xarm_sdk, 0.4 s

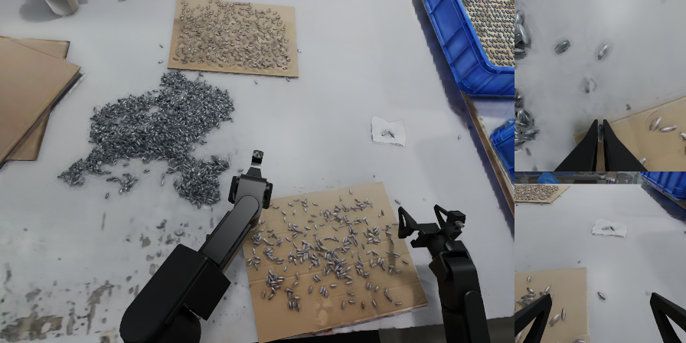R 444 -234 92, 94 0 -35, 0 -100 1, 99. L 526 206 35, 24 -7 -97, -25 -97 1, 5. Camera 259 284 820, 39 -12 -91, -8 -99 10
right.set_servo_cartesian([444.4, -234.3, 92.1, 178.7, -69.4, 1.1])
right.set_gripper_position(841)
left.set_servo_cartesian([525.9, 206.5, 35.0, 179.6, -14.6, -14.3])
left.set_gripper_position(45)

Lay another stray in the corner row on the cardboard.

right.set_servo_cartesian([443.3, -235.3, 90.0, 178.7, -69.4, 1.2])
right.set_gripper_position(840)
left.set_servo_cartesian([512.9, 207.5, 48.2, 179.7, -15.7, 2.6])
left.set_gripper_position(0)
